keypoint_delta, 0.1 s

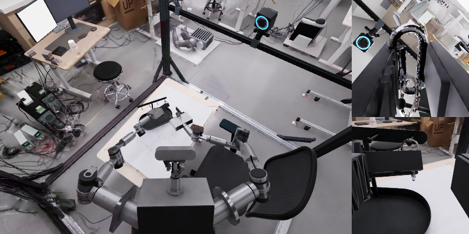R -6 1155 784, -51 16 85, 86 0 52, 63. L -56 1194 869, 74 4 68, -51 68 52, 18. Camera 1348, 1 84 53, 100 -1 0

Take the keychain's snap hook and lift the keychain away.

R501511508503489501489490496 L498495500516500485502496497
